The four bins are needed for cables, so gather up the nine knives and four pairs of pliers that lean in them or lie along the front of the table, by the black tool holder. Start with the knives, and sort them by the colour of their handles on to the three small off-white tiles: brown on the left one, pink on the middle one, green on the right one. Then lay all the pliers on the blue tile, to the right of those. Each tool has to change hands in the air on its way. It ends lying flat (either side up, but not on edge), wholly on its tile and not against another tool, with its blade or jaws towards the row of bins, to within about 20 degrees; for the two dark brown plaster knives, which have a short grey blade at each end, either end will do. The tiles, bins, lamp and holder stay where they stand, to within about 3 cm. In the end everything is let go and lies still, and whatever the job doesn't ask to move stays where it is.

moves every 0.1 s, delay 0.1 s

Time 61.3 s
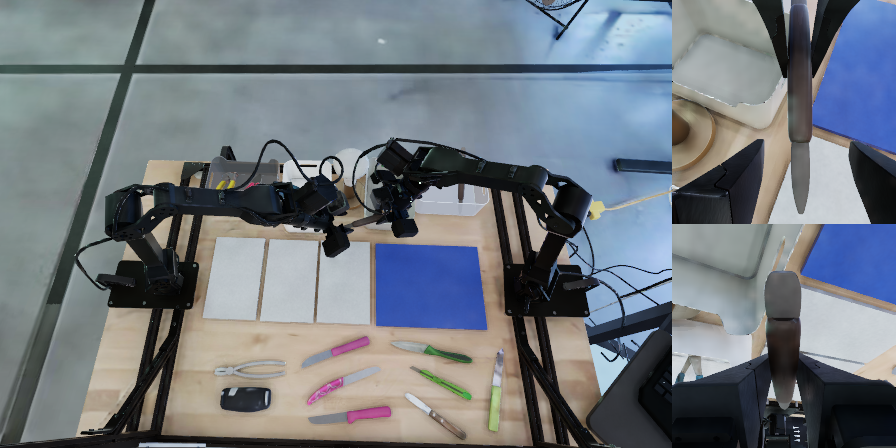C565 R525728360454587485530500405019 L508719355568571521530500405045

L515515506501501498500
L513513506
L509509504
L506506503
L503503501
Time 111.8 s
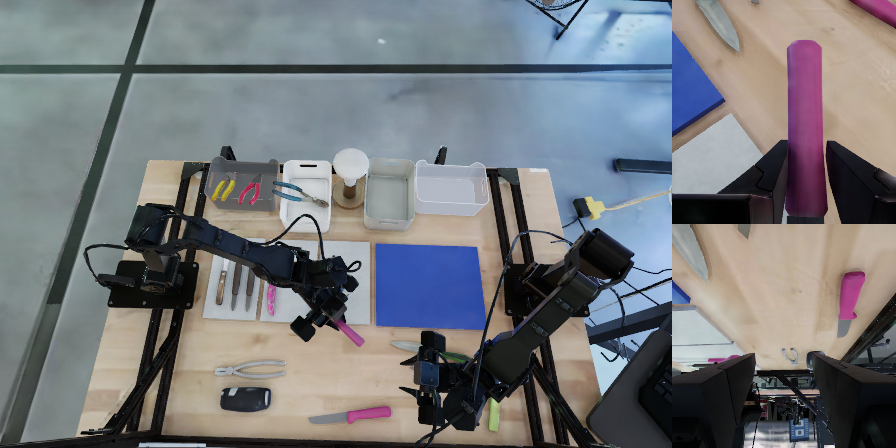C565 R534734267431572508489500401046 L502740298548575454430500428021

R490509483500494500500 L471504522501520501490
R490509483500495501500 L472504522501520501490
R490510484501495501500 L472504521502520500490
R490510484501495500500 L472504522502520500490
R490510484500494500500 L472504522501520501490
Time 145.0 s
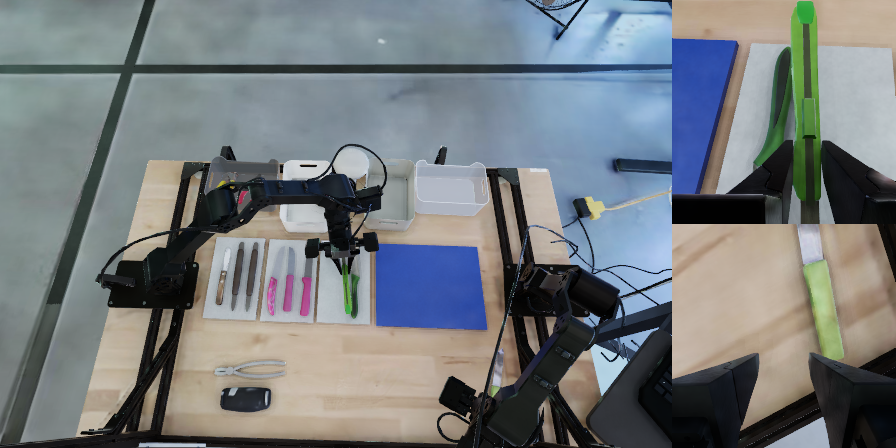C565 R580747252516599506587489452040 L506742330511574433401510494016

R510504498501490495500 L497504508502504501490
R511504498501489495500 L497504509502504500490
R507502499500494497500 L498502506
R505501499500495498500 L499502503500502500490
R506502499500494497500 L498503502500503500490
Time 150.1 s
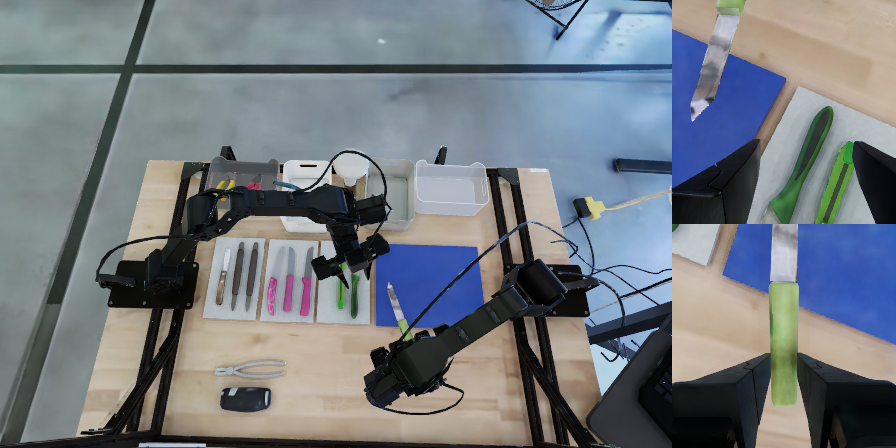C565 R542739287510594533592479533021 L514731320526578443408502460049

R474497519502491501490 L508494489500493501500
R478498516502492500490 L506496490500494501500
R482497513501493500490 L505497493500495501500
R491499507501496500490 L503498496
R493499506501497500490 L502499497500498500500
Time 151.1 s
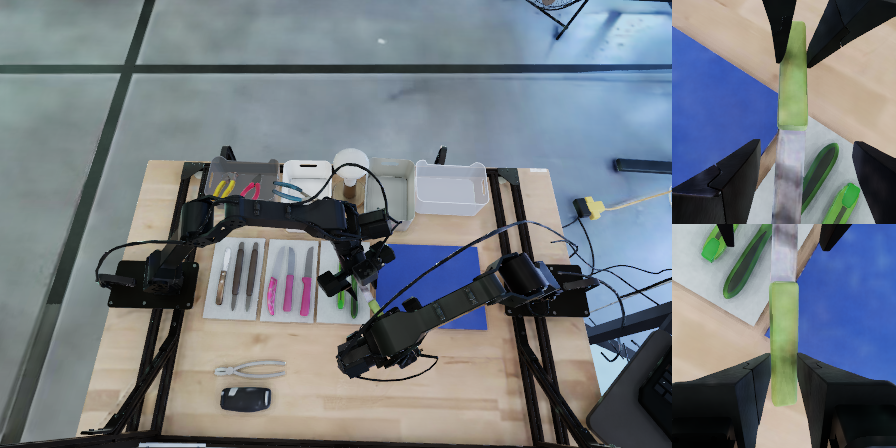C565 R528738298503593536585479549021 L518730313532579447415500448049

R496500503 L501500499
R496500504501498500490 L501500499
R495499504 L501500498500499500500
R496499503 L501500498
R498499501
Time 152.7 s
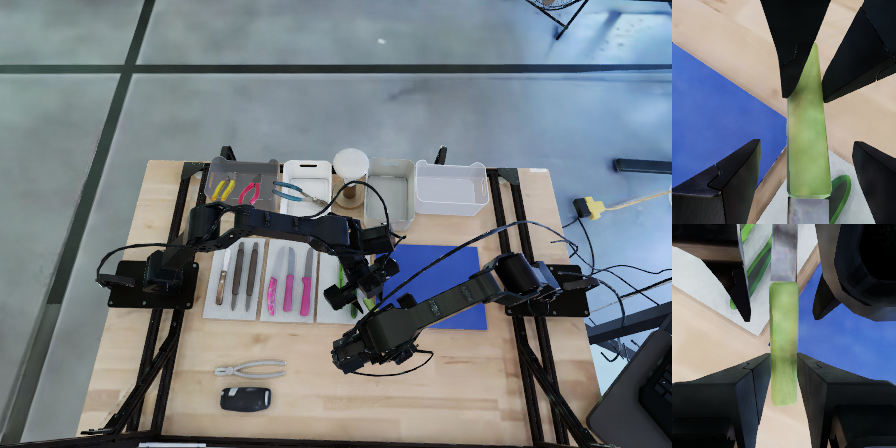C565 R526738300502593538584478550021 L521737307534576445415500448049

L501502499
L501500500500500500460
L501500500500500500460
L500500500500500500463
L500500500500500500480
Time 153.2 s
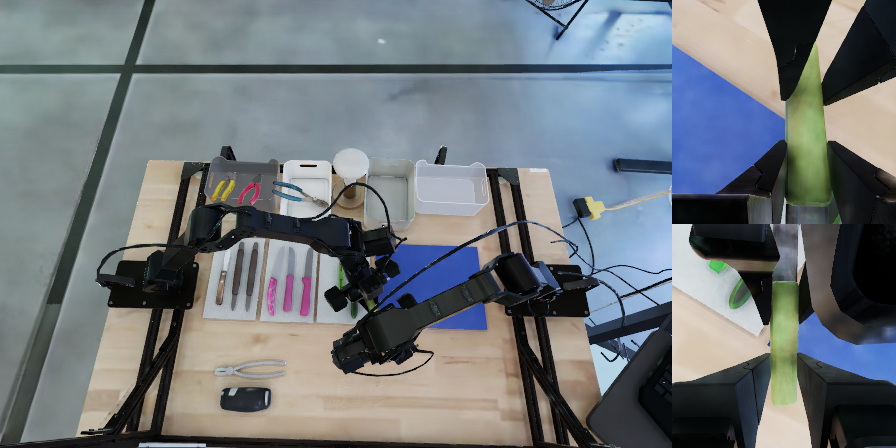C565 R526738300502593538583478550021 L522737307534576445415500448021

L500500500500500500480
L500500500500500500480
R500500500500499501529
R500501500500499500529
R501500500500500500524
R500500500500500500505
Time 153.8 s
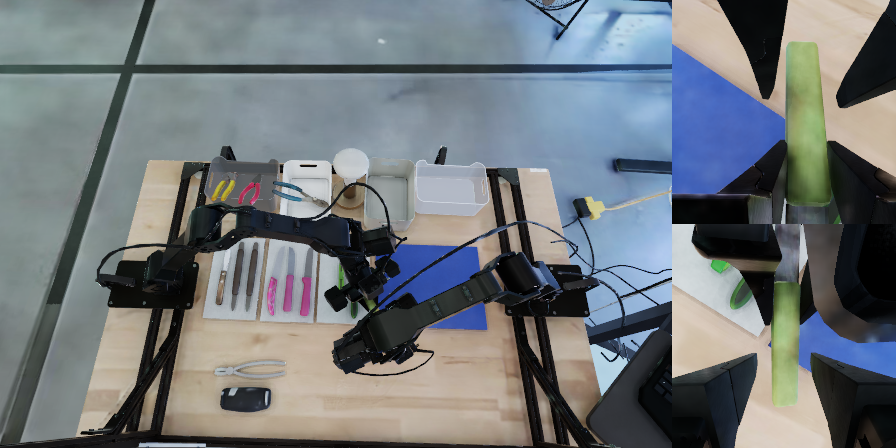C565 R526738300501593538583478551045 L522737307534576445415500448021

hold
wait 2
R501486495
R500472489
R500470488
R501484493496507503518 L494502504500504500490
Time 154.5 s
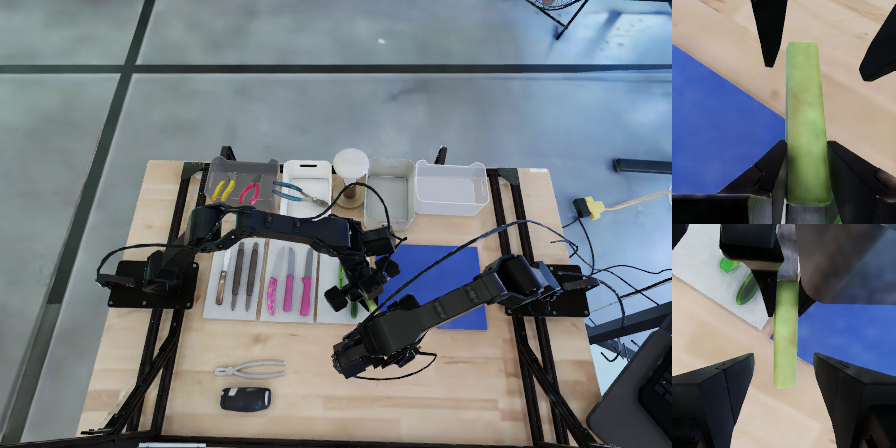C565 R525731298501593538583478552048 L522737307534576445415500448021

R500494496493513505518 L487503509499508500490
R499497498491516506511 L484503511499510500490
R499497498492516507500 L484502510499510500490
R500498497492516507500 L484503510499509500490
R499498497491517507500 L484503510499509500490
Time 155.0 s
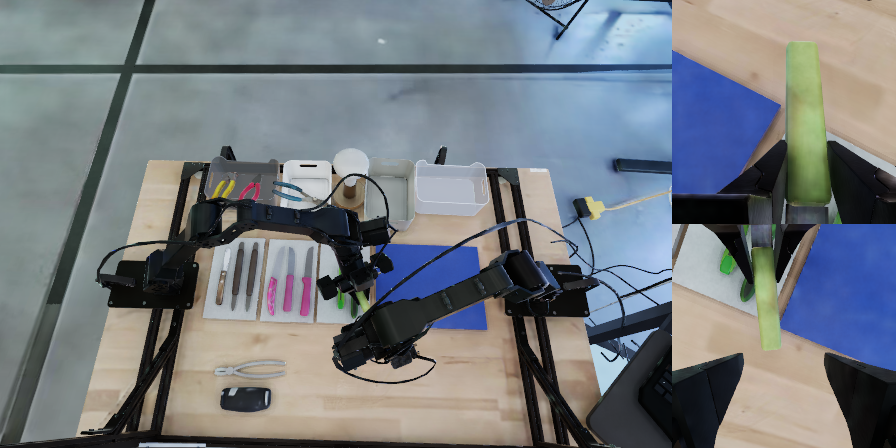C565 R525727296500596528594491533065 L516738311526575439409499459021

R500498497491517506500 L484503509499509500490
R499498498491517507500 L483504509499510500490
R499499498491516507500 L483504509499510499490
R499499498491516507500 L484504509499510499490
R499498497492516506500 L484505509499509500490
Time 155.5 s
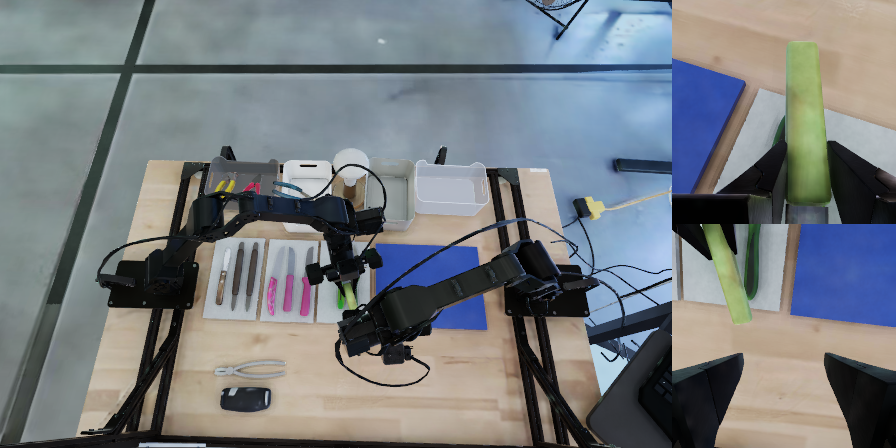C565 R524726295494599514600506505065 L507740316516573434403499475021

R499498497492517506500 L484505509499509500490
R498499497491517507500 L483505509499509500490
R498500498491516507500 L484505509499509500490
R499499499495509504500 L490502505499506500490
R499500499495508503500 L492503504499505500490
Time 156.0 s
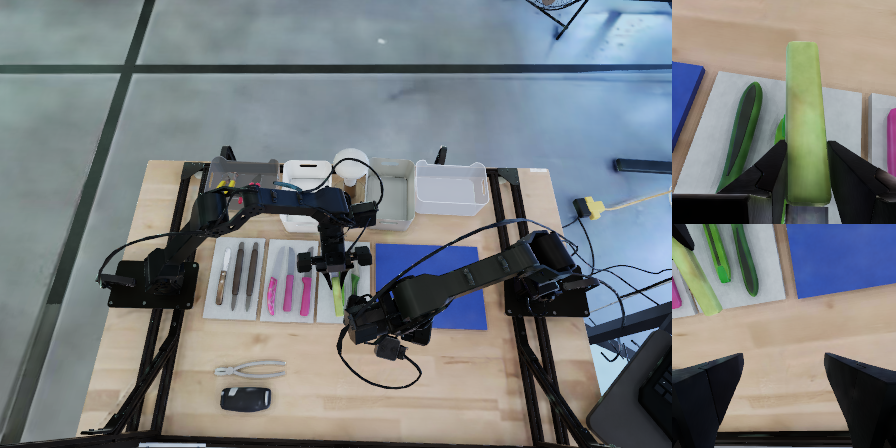C565 R523726294485599504596516477065 L500742320506572431400499490021

R499500498495509504500 L491503505499505500490
R498500497495510504500 L492504505499506499490
R499500499497507502500 L494503503500504500490
R499499499497505502500 L496503502500503500490
R500500500497505502500 L496504502500503500490
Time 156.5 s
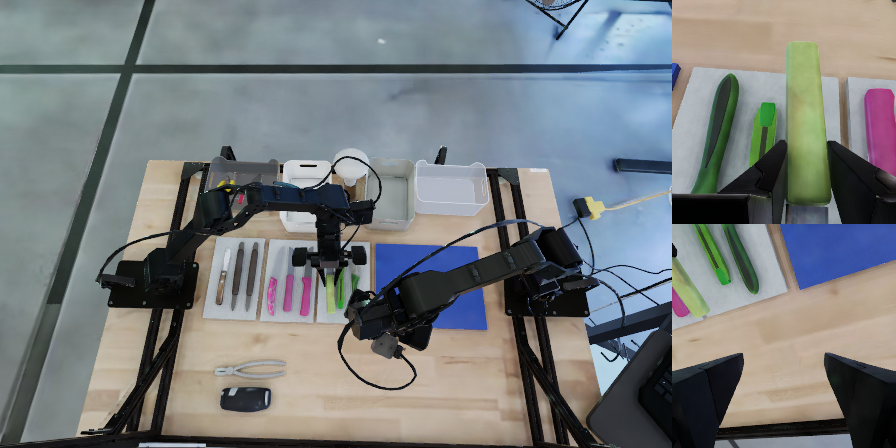C565 R523726293480598500591519463065 L496743322501571429400499498021

R500500500497505502500 L496504503500503500490
R500500499497505502500 L497504502500503500490
R499500499497505502500 L498503502
R499500499498505502500 L497503502499502500490
R500500499498504501500 L497503502499502500490
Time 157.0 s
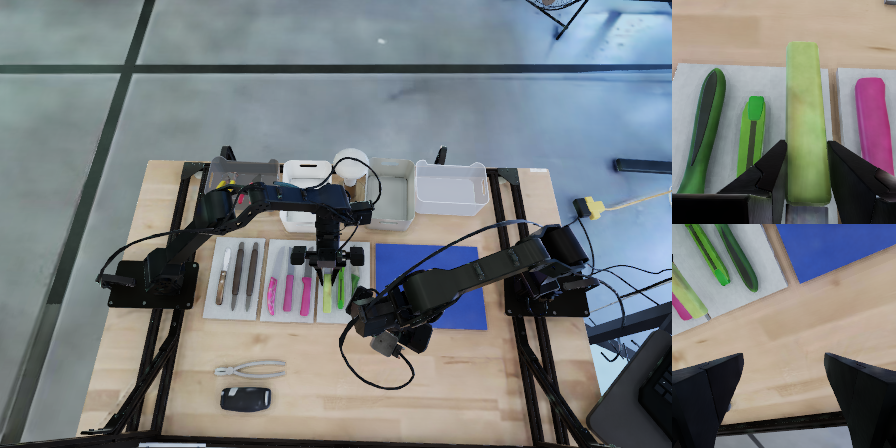C565 R522726293476597498587520455065 L494745323498570429400499502021

L499502501
hold
hold
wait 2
L500508500
L501515500
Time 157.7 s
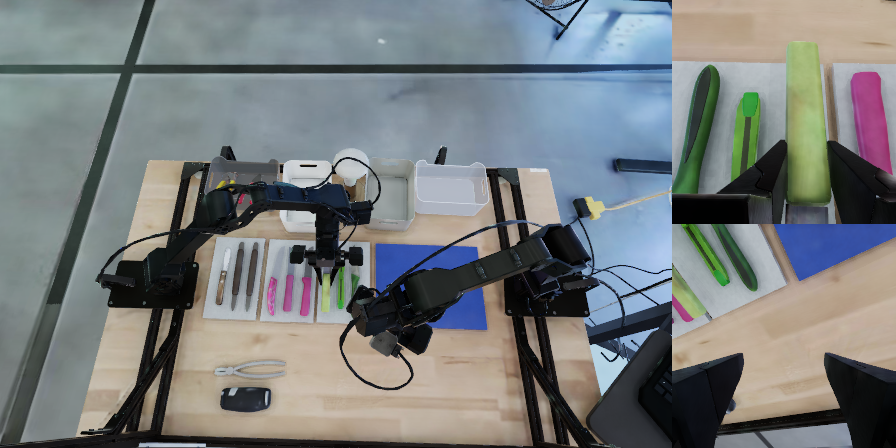C565 R522726293476597497586520452065 L494746324497570429400500504021

L500518500
L500516500500501501490
L499511499
L500508499
L500505500
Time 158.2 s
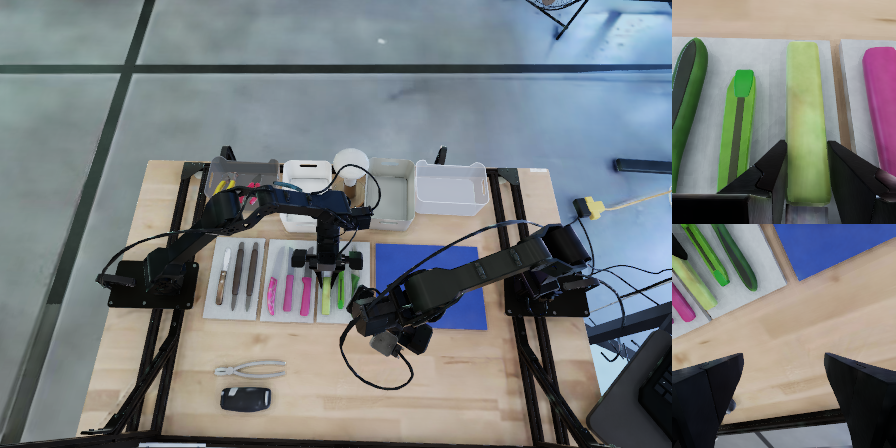C565 R522726293476597497585520452065 L494753324496570429400499505021

L500503500
L500501499500500500514
L500500499501500500509
L500500500500500500507
hold
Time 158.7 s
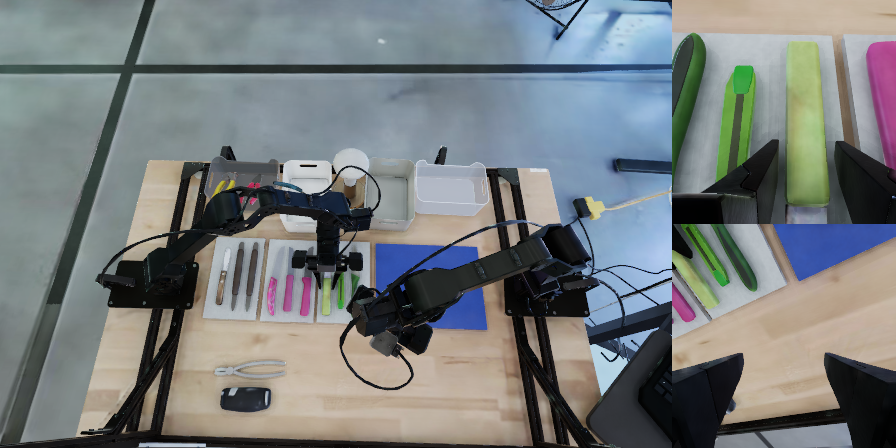C565 R522726293476597497585520452065 L494754323496570429400499505030

hold
hold
R498501500498504502500 L498486499501499500511
R497502500496507503500 L497471498501497500511
R497501500497506503500 L497473497500497500507
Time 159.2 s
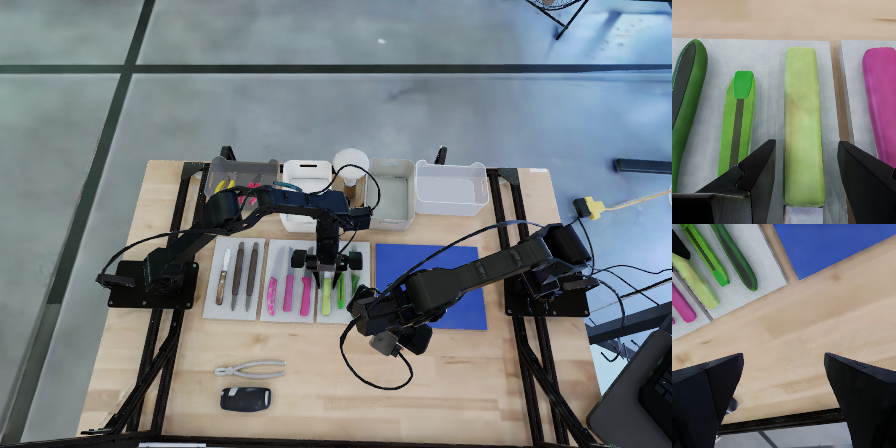C565 R522726293474597496584521449065 L494751323497571429400499504036

R497500500497507503500 L490486490501491501500
R497501500496509503500 L482494482501485502500
R496501500494511504500 L479496478502481502500
R496501500494511504500 L478497479502480502500
R496502500495510504500 L478498478501480502500
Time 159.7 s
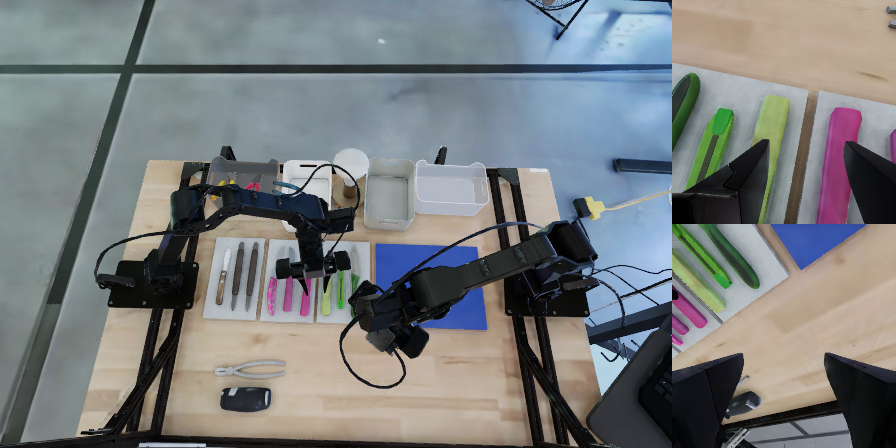C565 R520726293468594494574521436065 L486744317510573432402497482040

R495501500495510504500 L478498479501481503500
R495501500495511505500 L477499478502481503500
R496500500494511505500 L477499479502481502500
R496501500495510504500 L477500478501481502500
R496501500495510504500 L478499479501481502500
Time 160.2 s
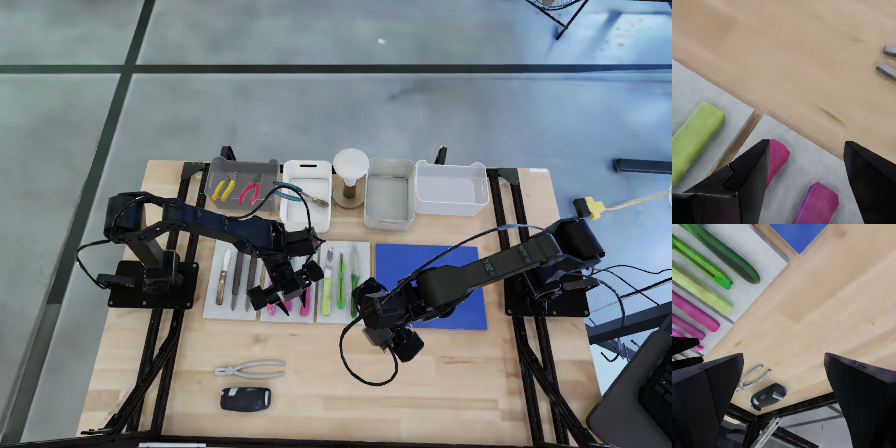C565 R518727293459591492559520422065 L475743306528576442413494451040

R495501500495511505500 L477500479502480503500
R495501500494511505500 L477500479501480503500
R496501501495510504500 L477500478501480503500
R496501500495510504500 L477500478501480503500
R496500501495511504500 L476501479501480503500
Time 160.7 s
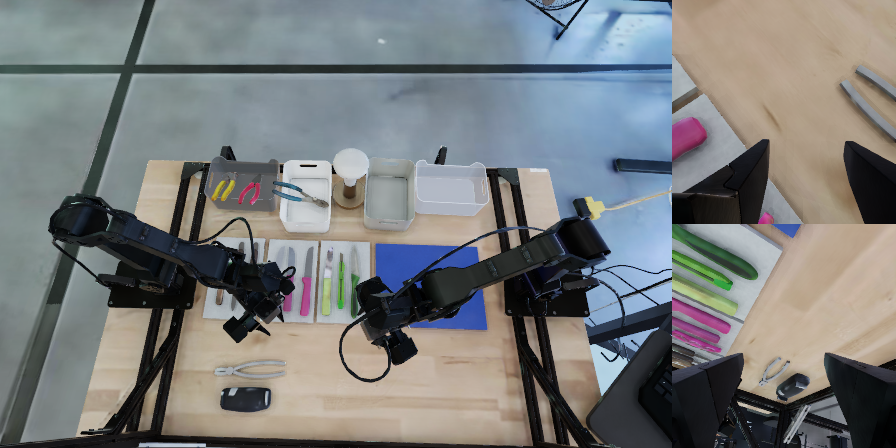C565 R516728293451587493542516411065 L463743295541581457435493425040

R496500500494511504500 L476501479501480503500
R495501501495511505500 L476502479501481503500
R495501501495510505500 L476502479501480503500
R496501500495510504500 L476503479502480503500
R496501500495510504500 L477503479502481503500
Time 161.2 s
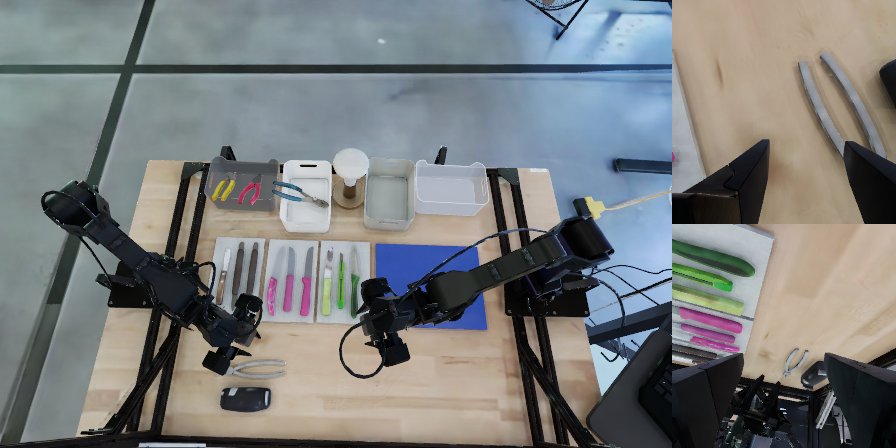C565 R514728293443582495524511404065 L451744285549584477464495407040

R498501501497507503500 L486502488501489502500
R498500501497506502500 L488502490500490501500
R498500501497506502500 L486503489501489502500
R498501500497506503500 L485503487501488502500
R498501501498504502500 L492502493501492501500
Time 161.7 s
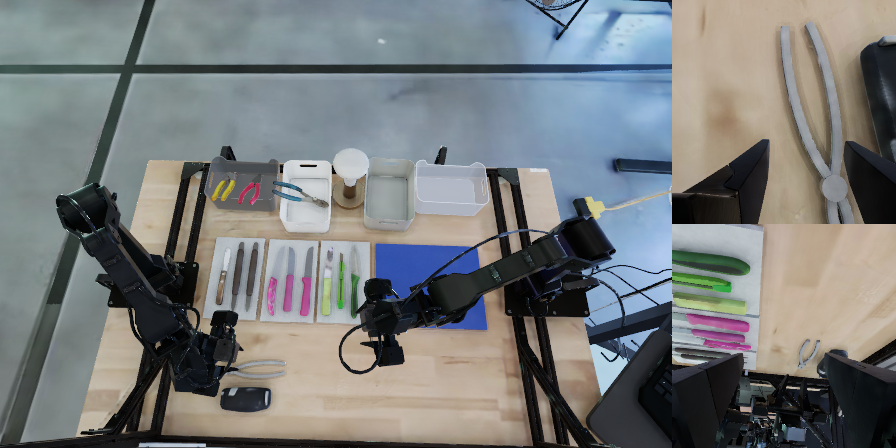C565 R513728293439579497511506401065 L443745278550586490486497401040

R498500500498503501500 L493503494501494501500
R499500500498503501500 L493504495500494501500
R498500501499504502500 L494504494500494501500
R499501501499503501500 L495503496500495501500
R499500500499502501500 L496502496500496500500
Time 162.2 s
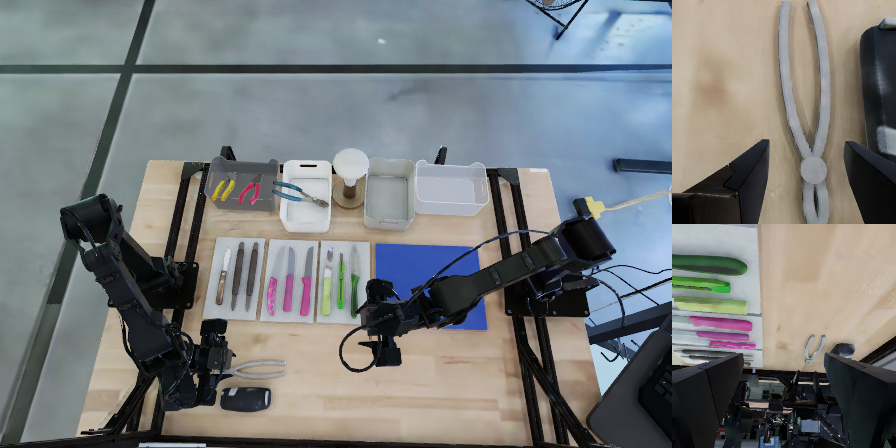C565 R512728293437577499506503400065 L439747276549587497497499400040

R500500500499502501500 L496503497500497500500
R500500500 L497502497501497500500
R499501501499502500500 L497502497501497501500
L497502497500497501500
L497502499
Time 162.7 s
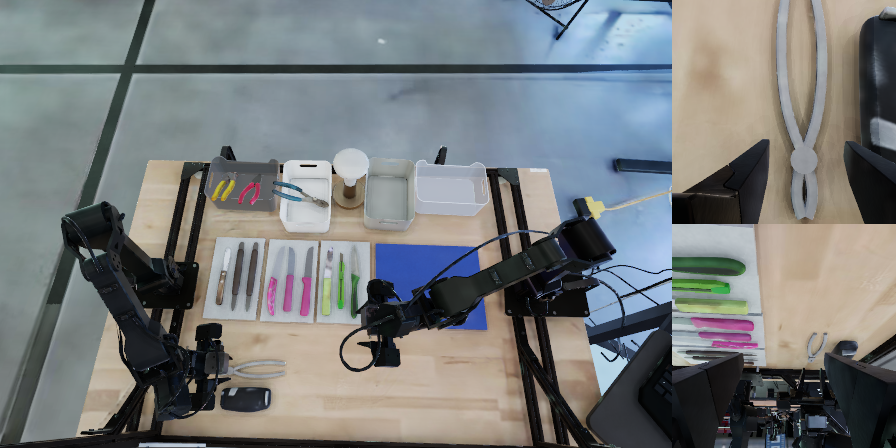C565 R512728293436577499503502400065 L438748274549587501502500400040

hold
hold
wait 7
L501507499
L500516499
L500518500
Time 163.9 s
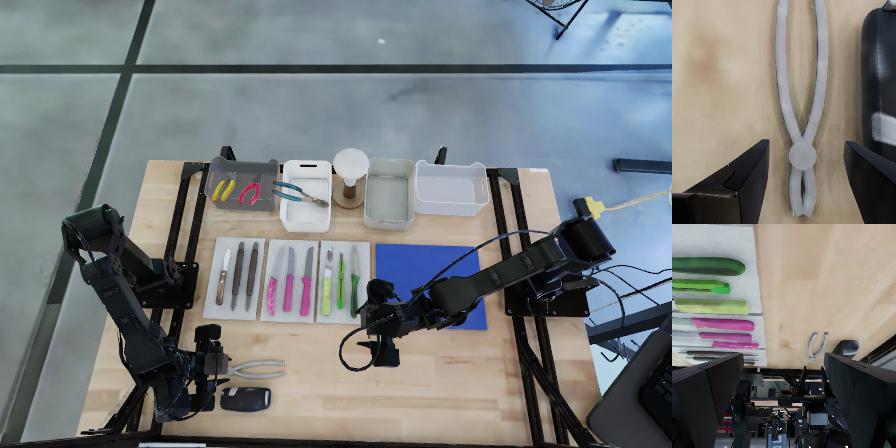C565 R512728293436577500502501400065 L437750274549587501503500400040

L500516499
L500511499
L500508499
L500504499
L501503500
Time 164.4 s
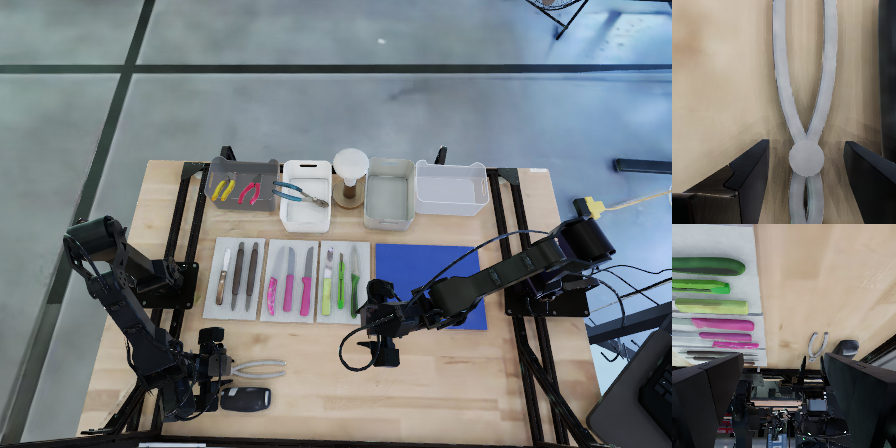C565 R512728293436577500502501400065 L437756274549587502503500400040

L500501500500499500460
L500500500500499500460
L500501500500500500473
L500501500500500500483
L500501501500500500483
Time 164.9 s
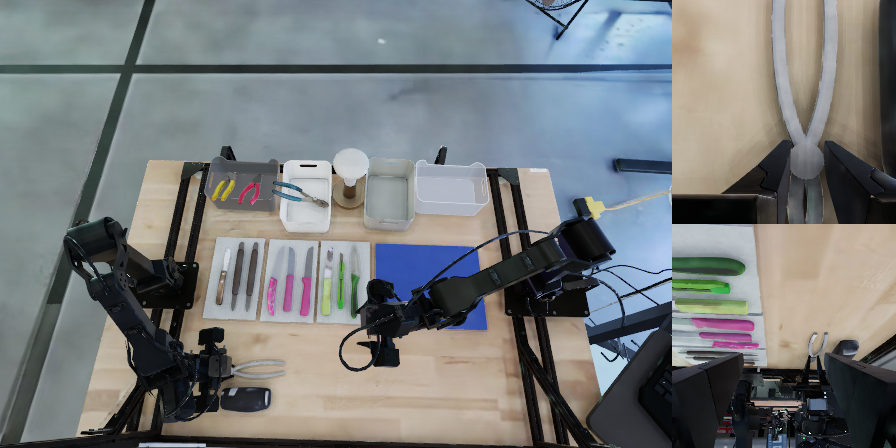C565 R512728293436577500502501400065 L437756273549587502504500400018

L499501500500500500483
R496499499500503502500 L500486501
R492499499500505502500 L501471502501501501490
R493498500500504502500 L501473501
R492498500500504502500 L509482508500504500490
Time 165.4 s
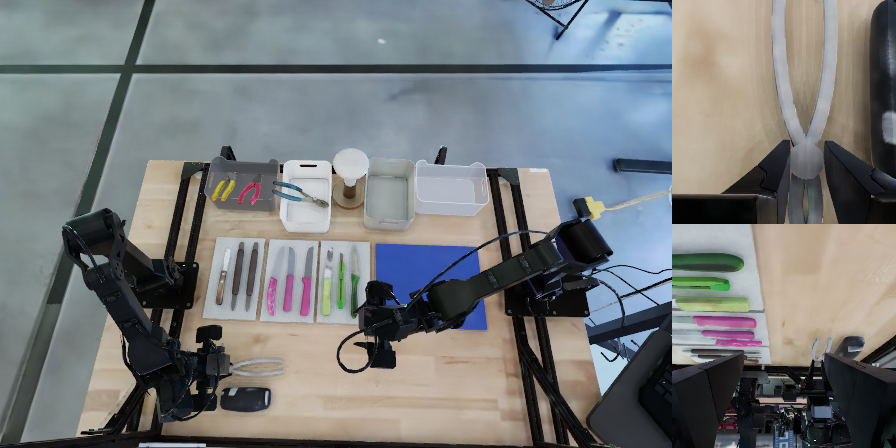C565 R510728293435576502498502400065 L437750274549587503504501400018

R490499500500505502500 L517485514500506500490
R488499500500506503500 L522486520501507501490
R489499500500506503500 L522487520500507501490
R489500501500506502500 L523489520500507500490
R489499500500505502500 L524490520501508500490
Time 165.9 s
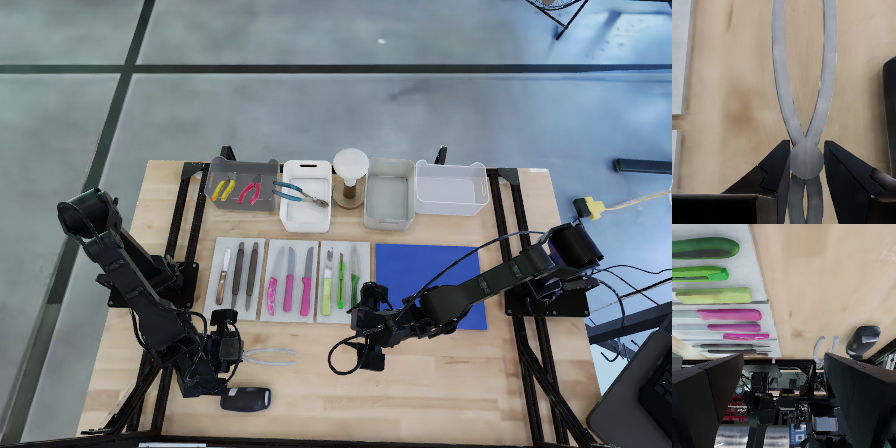C565 R505728293432573509489502401065 L446743282547588497494500400018

R489499499500505503500 L524490521501508500490
R489499500500506503500 L524490521500507500490
R489499500500506503500 L524491521500507500490
R489500500500506502500 L524491521501507501490
R493500501500504501500 L515494512500504500490
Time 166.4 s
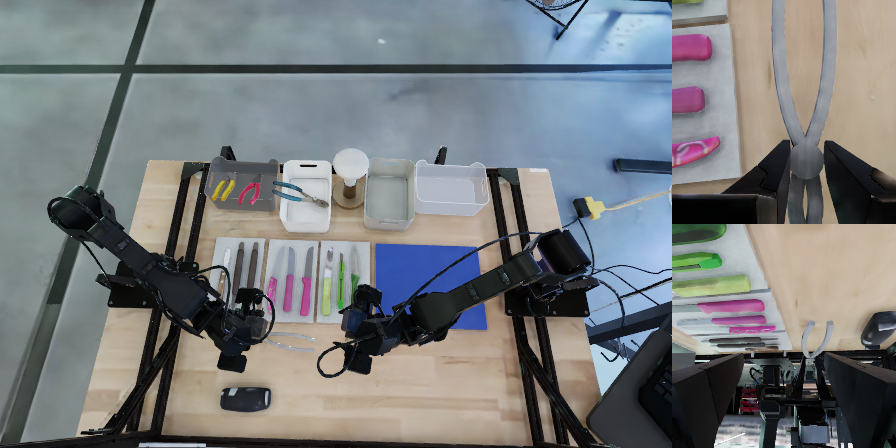C565 R499728293430570516480502402065 L458739292544589492482500402018

R494500501500503501500 L513495511500504500490
R494500500500503502500 L514496512500504500490
R493501501500504502500 L516494513500505500490
R496500500 L509496506500503500490
R496500501 L507497505500502500490
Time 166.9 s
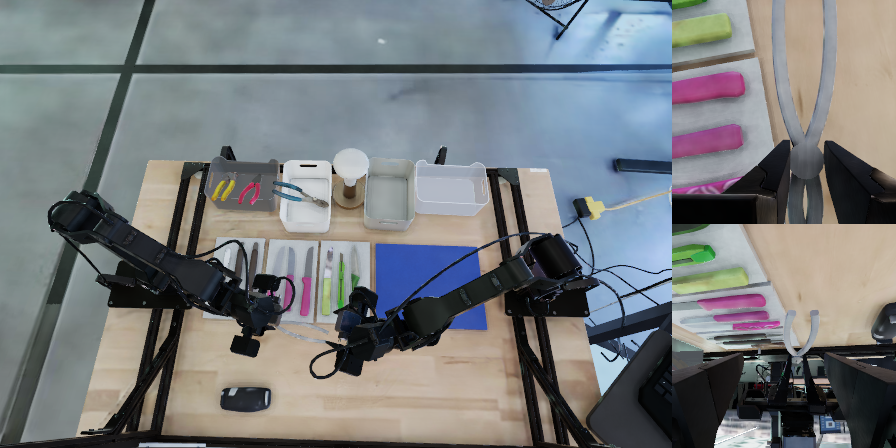C565 R496729294430568520474502403065 L465737298543590489475500403018

R497501501500502501500 L507497505500502500490
R497501500 L508497507500502500490
R497500500 L507497505500502500490
R497500500500501501500 L506498504500502500490
R498500501 L505498502
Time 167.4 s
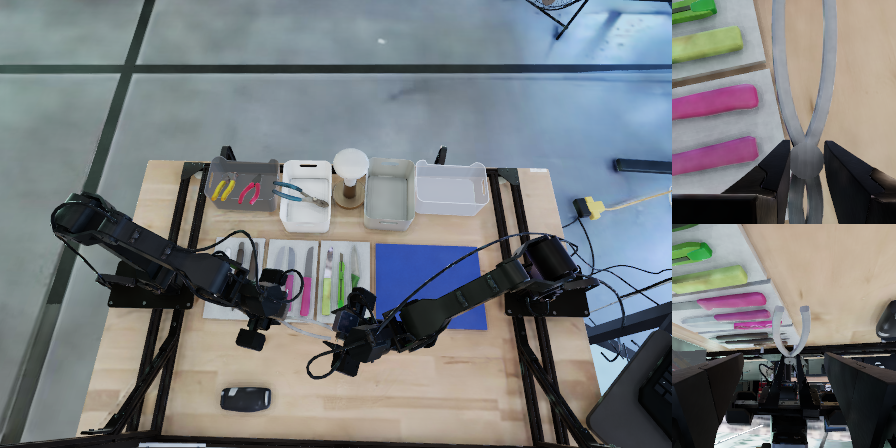C565 R495729294430568522472501404065 L468736301541590487472499404018

R498500500500502501500 L504498502500502499490
L504498503
R499500500 L504498503
R498500501 L504498502
L502498500
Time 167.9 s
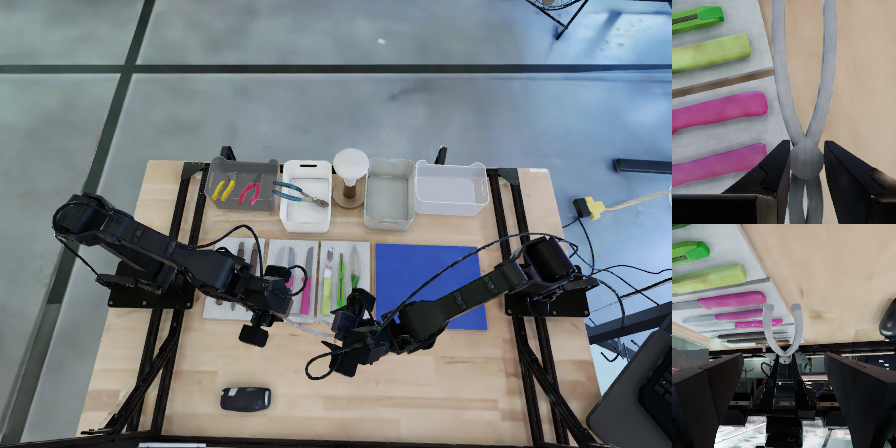C565 R494729294429567523470501405065 L469736302542590487471499404018

hold
hold
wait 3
R492507502501500501500
R483514506502500502500
R482517507
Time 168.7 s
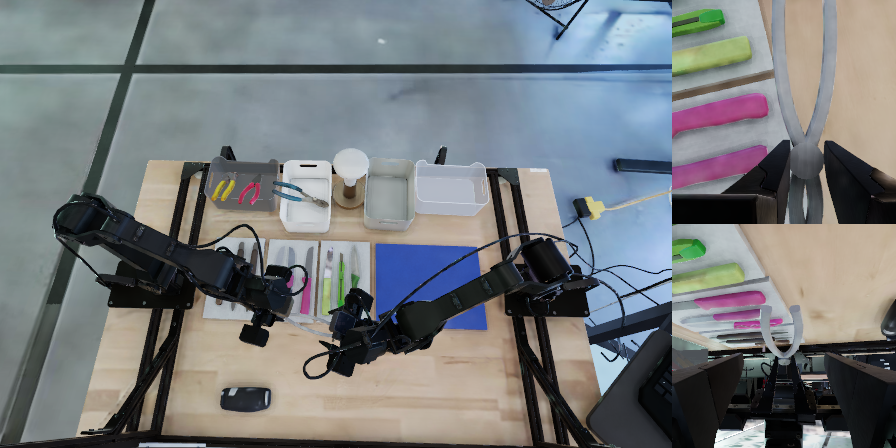C565 R492731294429566523470501405065 L470736302542590487470499404018

R484515506501499501500
R489511504
R492507502
R497503500
hold
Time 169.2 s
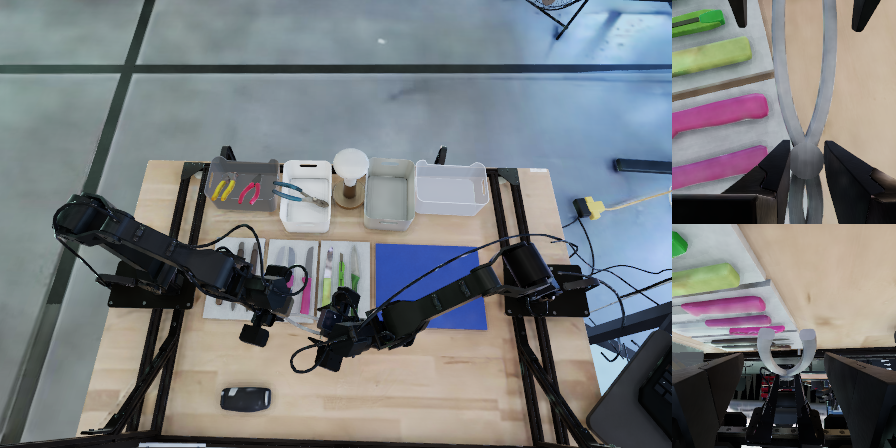C565 R486737297428565524471502404065 L470736302542590487470499404018

R500501500501500500460
R500501500501500500460
R500500501500500500460
R500500500500500500462
R500500500500500500462
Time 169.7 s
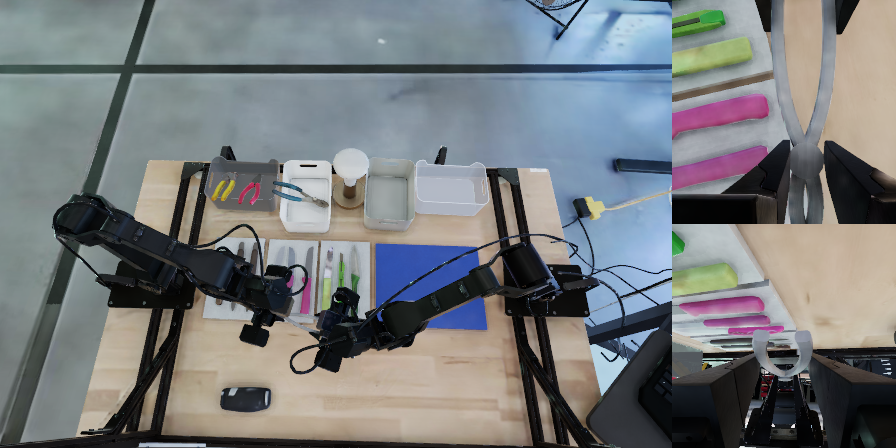C565 R486737297428565524471503404039 L470736302542590487471499404018

R501501500500499500462
L500500500500501500527
L500500500500501500527
L500500500500500500522
L500501501501500501505
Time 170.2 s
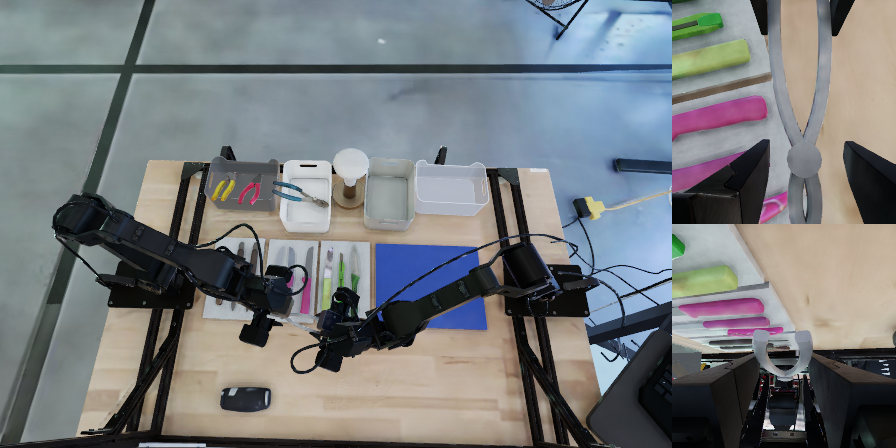C565 R486738297427565523472503404039 L470736302542590486469499405042

hold
hold
hold
L493488502
L487474504
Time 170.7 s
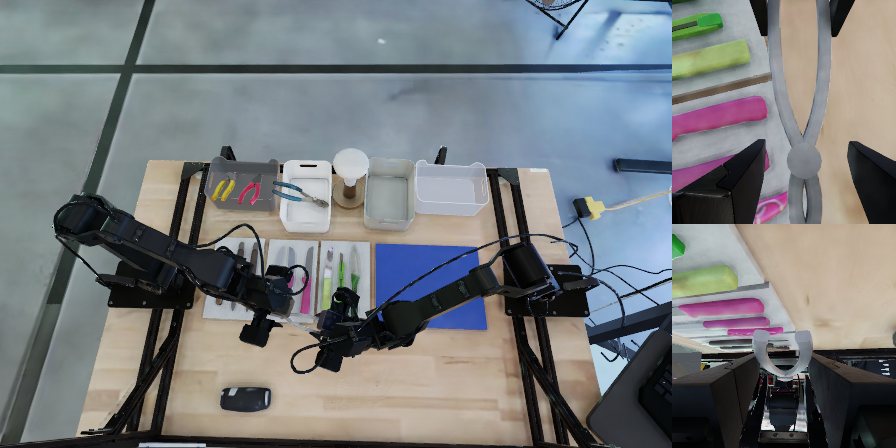C565 R486738297427565523472503404039 L469735302541590486469499405044

L486472504
R514501502500506500490 L486481514499492501515
R529502505499511499490 L484488524498485502515
R536502506498514499490 L483492531498481503510
R535502508498514500490 L483495531498482503500
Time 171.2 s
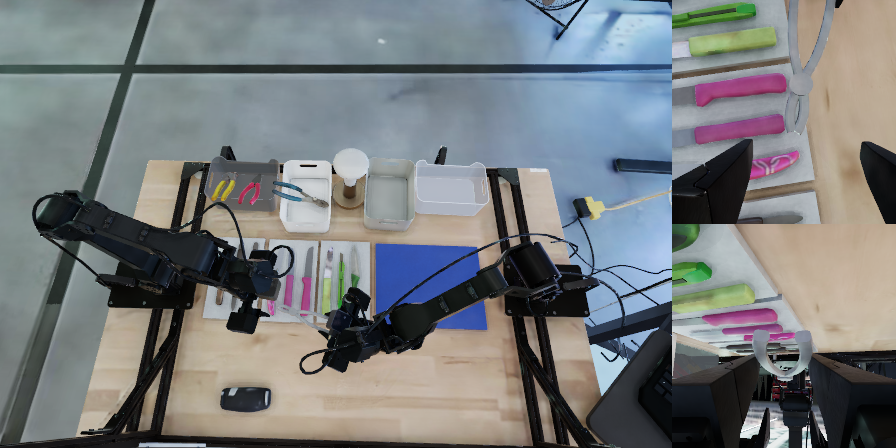C565 R493738298431565530463503407039 L463725309541590490482498402058

R535502508499514500490 L482497532499482503500
R536503508499513499490 L482497532499481503500
R535502508499513500490 L483497532499481503500
R536503509499513500490 L483497532498481502500
R536502508499513500490 L482498532498481502500
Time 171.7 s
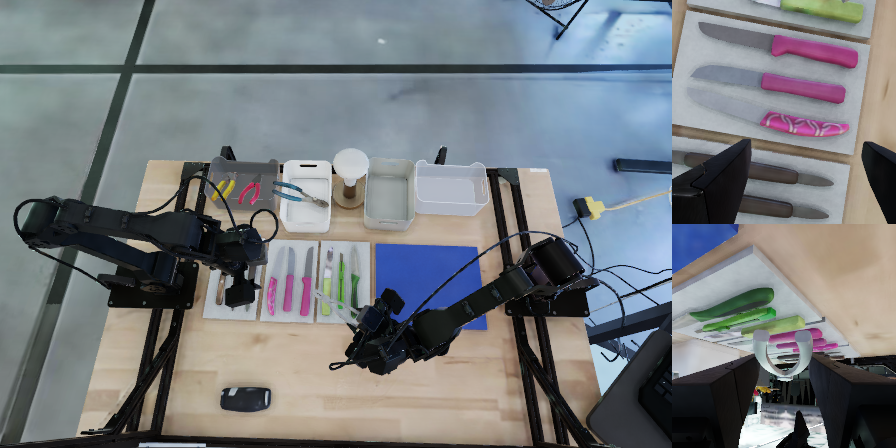C565 R511739302440566544442502419039 L454722325539592501514496401059

R536502508499513499490 L482498532498481503500
R535502509499514499490 L483498532498481503500
R535502508499514500490 L483499532499482503500
R535503509499513500490 L483499532499482503500
R536503509499513500490 L483498532498481502500
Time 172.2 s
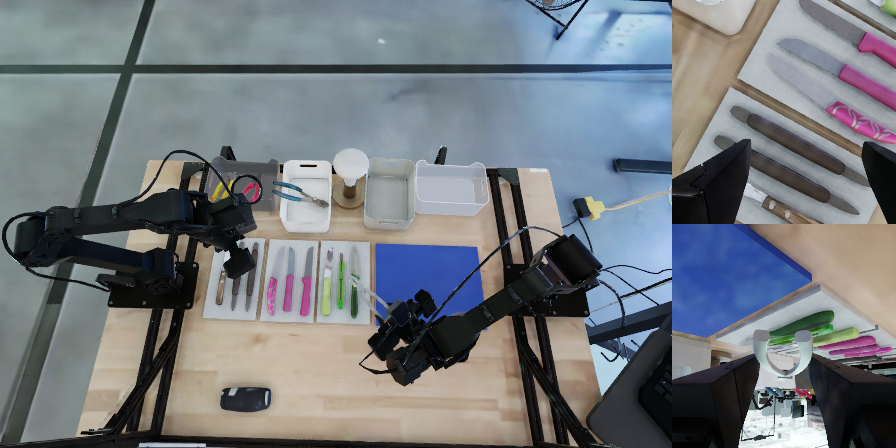C565 R529739306452567556424501434039 L446721341532594511545495411059

R536503508499513500490 L482499532498481502500
R536503508499514500490 L482500532498482503500
R536503509499513499490 L483501532499482503500
R536503509499513499490 L483500532499481503500
R536503509499513499490 L483501531498481503500
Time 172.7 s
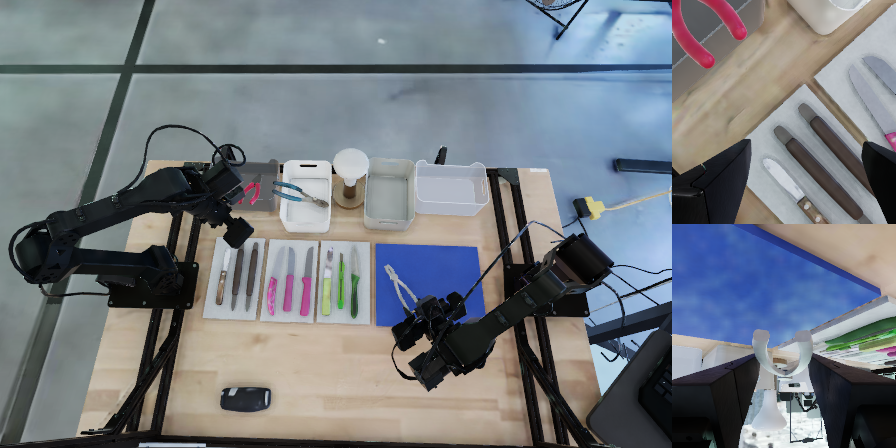C565 R547740310467568565411501454039 L438721357524596518572495430059

R536503509499513499490 L483502532498481502500
R536504509499514500490 L482503532499481502500
R536504508499514500490 L482503532499481503500
R536504508499514499490 L483504531498481503500
R536504508499513499490 L483505531498481502500
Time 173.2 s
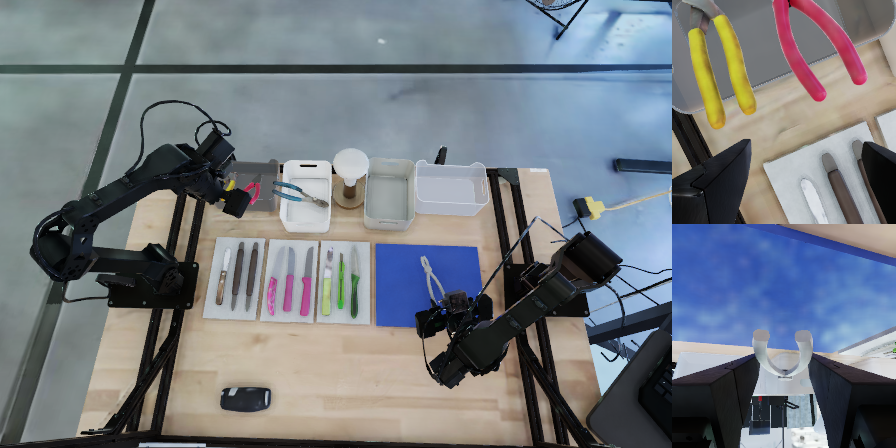C565 R565742314483569570403500476039 L430722372513597521591497458059

R522503505499508500490 L490504519499489501500
R518503504499507500490 L491505516500491501500
R520503505499507499490 L491507516499490502500
R522503506500508499490 L490507518499488502500
R513502503500505500490 L494504511500493501500
